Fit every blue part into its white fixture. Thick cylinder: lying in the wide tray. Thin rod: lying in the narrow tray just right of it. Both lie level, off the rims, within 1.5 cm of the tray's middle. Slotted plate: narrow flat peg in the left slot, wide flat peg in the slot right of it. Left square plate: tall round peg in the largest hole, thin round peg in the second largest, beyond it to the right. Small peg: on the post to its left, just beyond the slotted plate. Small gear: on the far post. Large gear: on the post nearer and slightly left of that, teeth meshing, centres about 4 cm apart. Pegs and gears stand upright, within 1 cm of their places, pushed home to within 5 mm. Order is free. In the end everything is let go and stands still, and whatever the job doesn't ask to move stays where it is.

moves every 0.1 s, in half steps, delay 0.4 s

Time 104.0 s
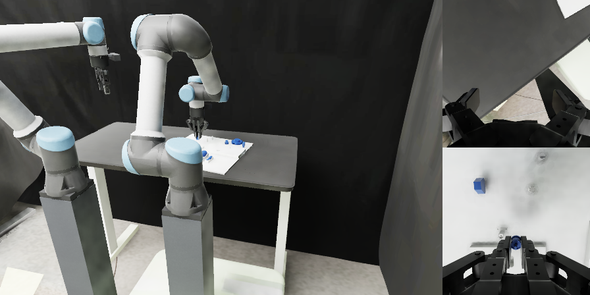C522 R469630608500600500590500457011 L368564578499600502556503417085

R483502505
R485504505
R487502504
R489504504
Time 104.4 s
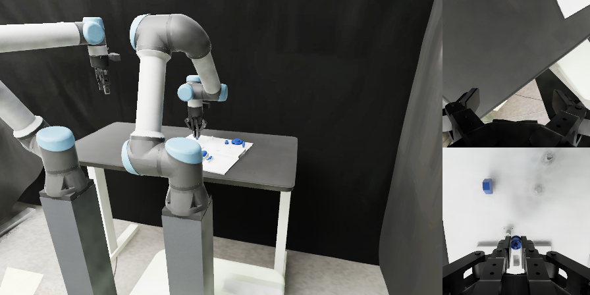C522 R467629609500600500590500457011 L368564578499600502556503417085

R490506503
R492506502
R494508502
R496508501
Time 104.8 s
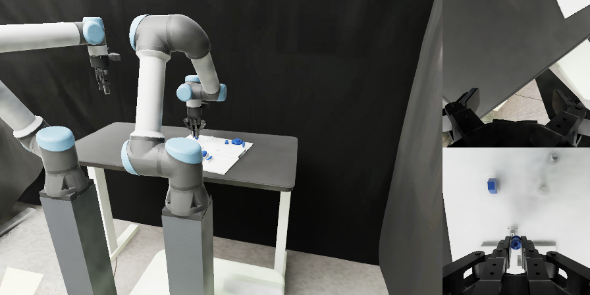C522 R466630610500600500590500457011 L368564578499600502556503417085

R496508501
R496508501
R496508501
R496510499
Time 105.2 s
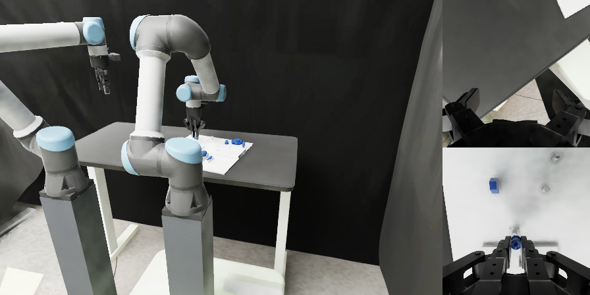C522 R465630610500600500590500457011 L368564578499600502556503417085

R496510499
R496510499
R495512497
R495512497
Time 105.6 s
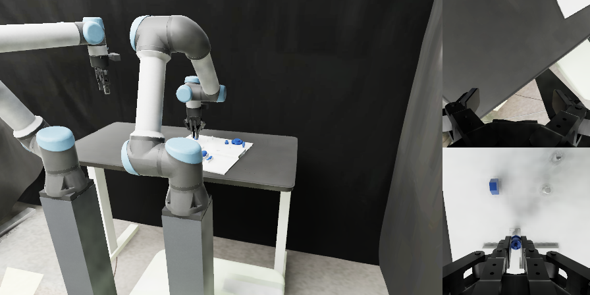C522 R465631610500600500590500457011 L368564578499600502556503417085

R495510497
R496508495
R496506495
R496506495
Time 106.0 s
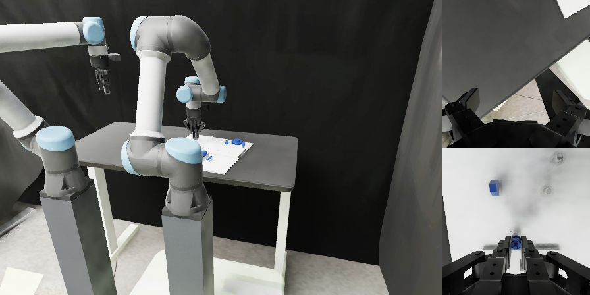C522 R465632611500600500590500457011 L368564578499600502556503417085

R497506497
R497504497
hold
hold
hold
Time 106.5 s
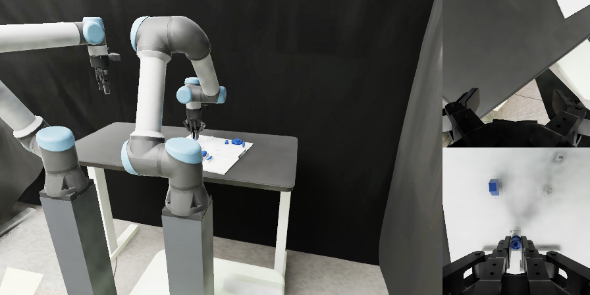C522 R465633610500600500590500457011 L368564578499600502556503417085

hold
hold
R501500502
R500502500
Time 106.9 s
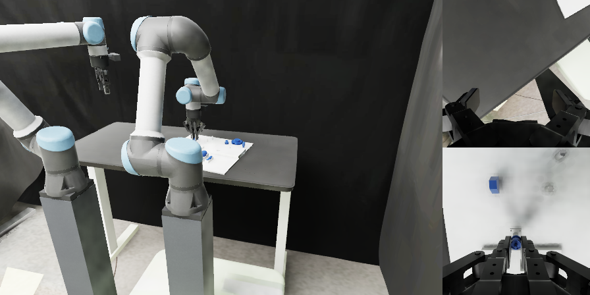C522 R465633610500600500590500457011 L368564578499600502556503417085

R500504500
R500506500
R500508500
R500508500
R500508500
R500506500
R500506500
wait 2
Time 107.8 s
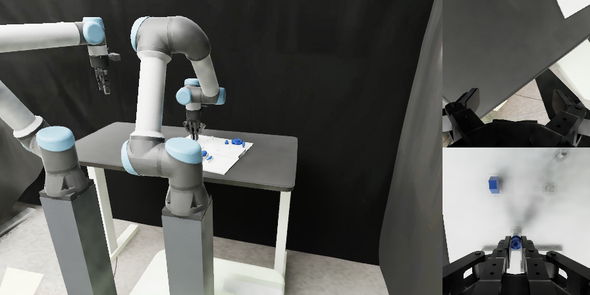C522 R465634610500600500590500457011 L368564578499600502556503417085

hold
hold
hold
hold
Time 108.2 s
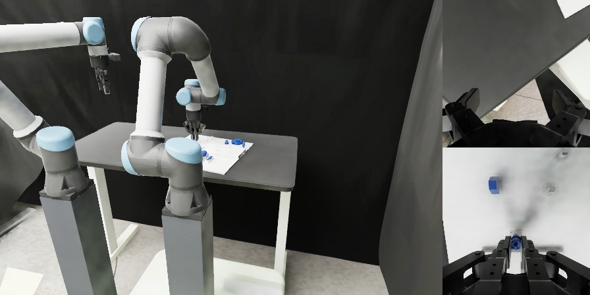C522 R465635610500600500590500457011 L368564578499600502556503417085

hold
R501502502
hold
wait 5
R500498500500500500514
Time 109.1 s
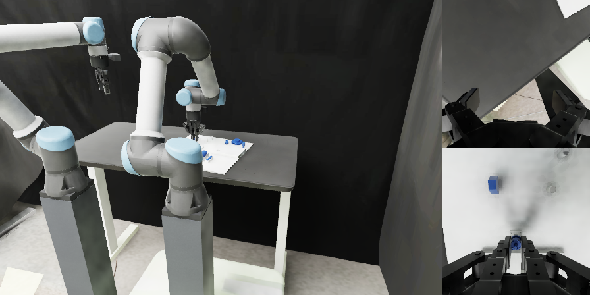C522 R465635610500600500590500457011 L368564578499600502556503417085

R500498500500500500511
R500498500500500500511
R500498500500500500511
hold
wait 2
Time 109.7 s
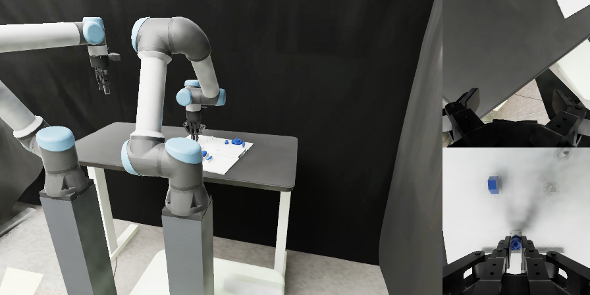C522 R465635610499600500590500457019 L368564578499600502556503417085

hold
R501486502
R501474502
R501474502
R501470502
R501468502
R500472508
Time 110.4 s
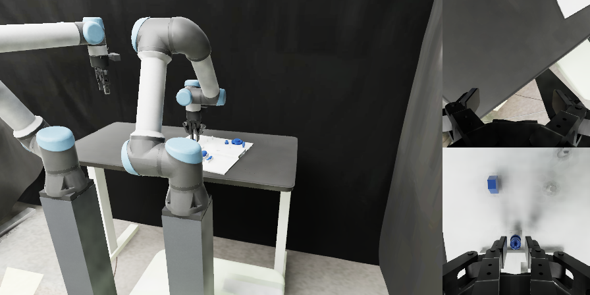C522 R465635610499600499590500457022 L368564578499600502556503417085

R502474514
R502478527502498499500
R503482535
R503486543502496499500
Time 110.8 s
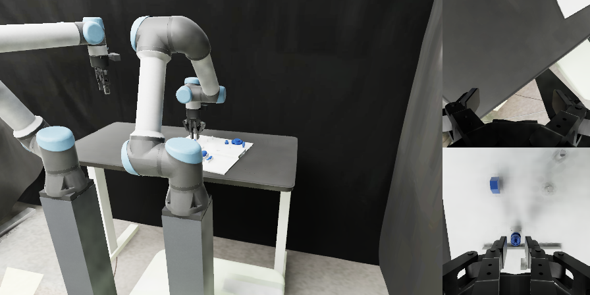C522 R465631610499600499590500457022 L368564578499600502556503417085

R503492537
R503496537
R503500537500496500500
R503502537
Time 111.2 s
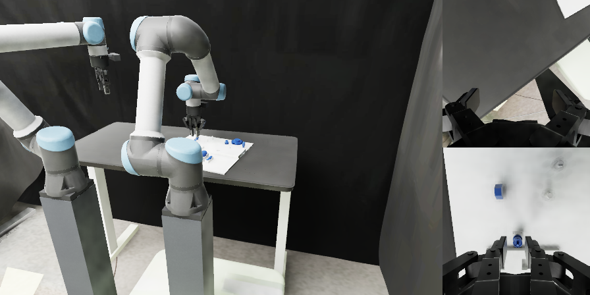C522 R465629614500600500591500458022 L368564578499600502556503417085

R503504537
R503504535498496501500
R503504530
R502506527
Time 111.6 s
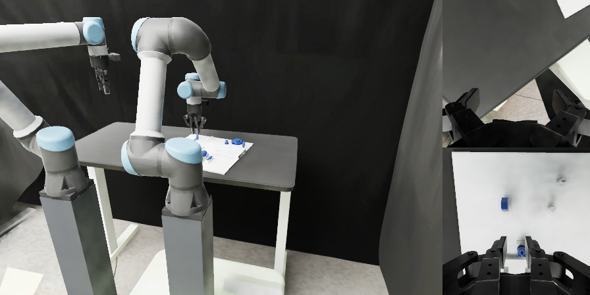C522 R466628618500600501591500459022 L368564578499600502556503417085

R501508525
R500508521
R500508519500496500500
R502508518
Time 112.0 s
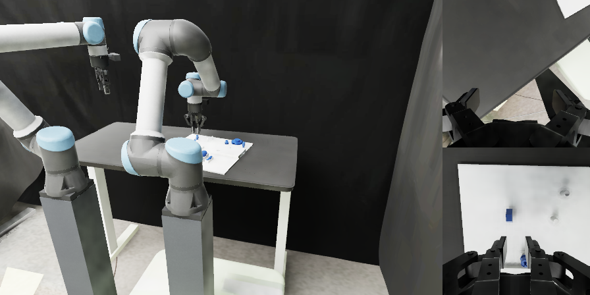C522 R466628622500600500592500460022 L368564578499600502556503417085

R501508516
R500508515
R500508513
R499508511
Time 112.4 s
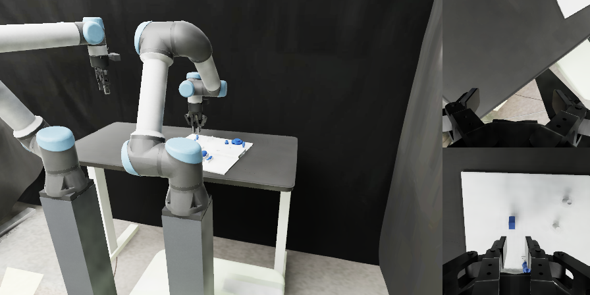C522 R466628625500600500592500461022 L368564578499600502556503417085

R500508508
R500508508
R500510506
R500510506
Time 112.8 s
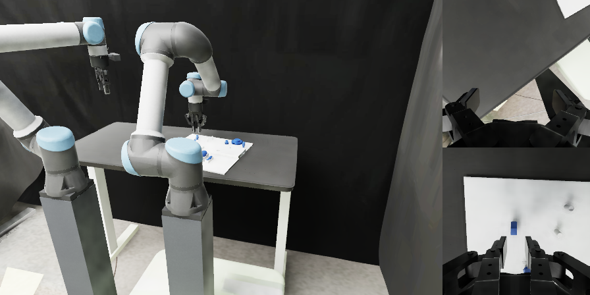C522 R466628627500600501592500461022 L368564578499600502556503417085

R500510506
R500510506
R499510504
R499510504
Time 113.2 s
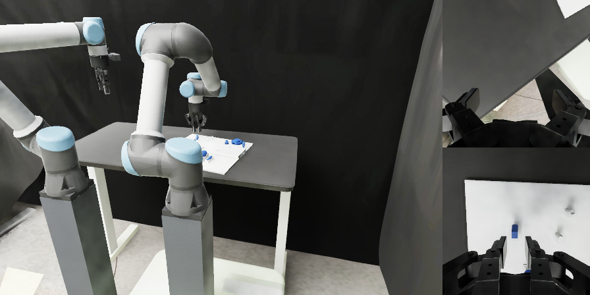C522 R466629628500600500592500461022 L368564578499600502556503417085

R499512503
R499512503
R501510502
R501510502
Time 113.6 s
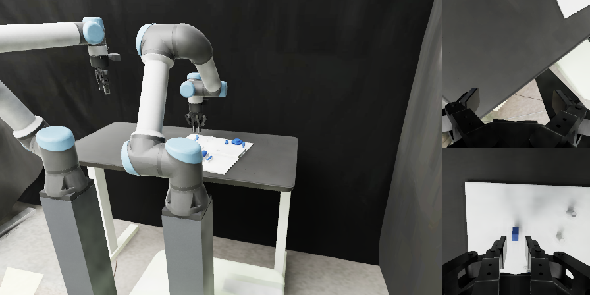C522 R467630628500600500592500461022 L368564578499600502556503417085

R501510502
R500510500
R500508500
R500508500
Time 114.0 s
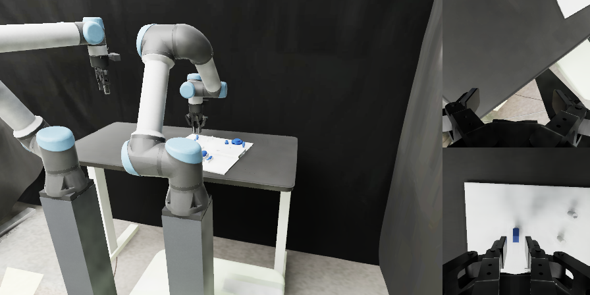C522 R466630629500600500592500461022 L368564578499600502556503417085

R500506500
R500506500
R499506498
R500504500
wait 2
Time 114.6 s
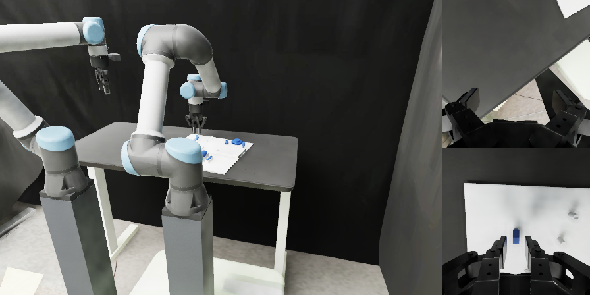C522 R467631629500600500592500461022 L368564578499600502556503417085

hold
hold
hold
R500504500
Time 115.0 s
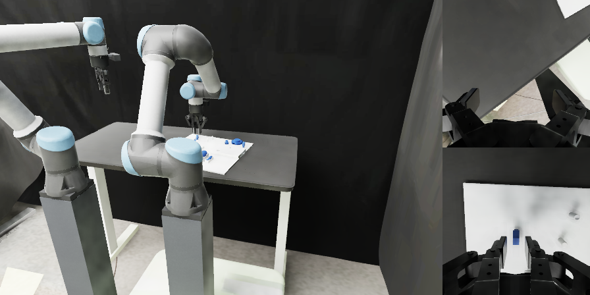C522 R467632629500600500592500462022 L368564578499600502556503417085

R499506498
R499510498500502500500
R499512498
R499514498
R499514498
R499512498
R499512496
R499512496
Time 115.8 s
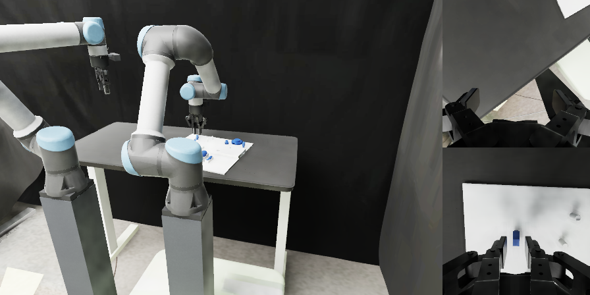C522 R467632629500600500592500461022 L368564578499600502556503417085

R499512496
R499512496
R499512496
R499510496
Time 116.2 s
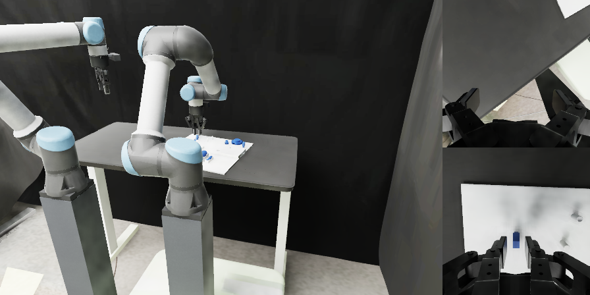C522 R467634629500600500592500461022 L368564578499600502556503417085

R499510496
R499510496
R499510498
R499508498
